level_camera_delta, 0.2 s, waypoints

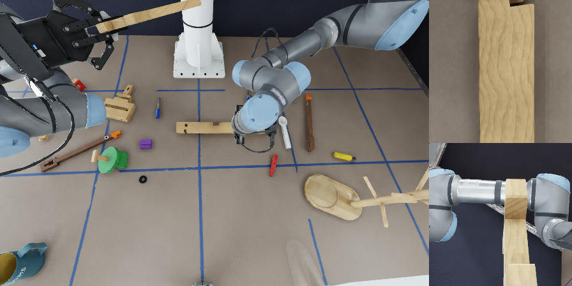R -181 240 371, 86 0 51, 27 85 -45, 15. L 115 612 350, -2 92 40, 1 40 -92, 36. Camera 703, 4 91 41, 100 -5 0

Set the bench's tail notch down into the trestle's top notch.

R500500500500500500485 L531528516500500500499
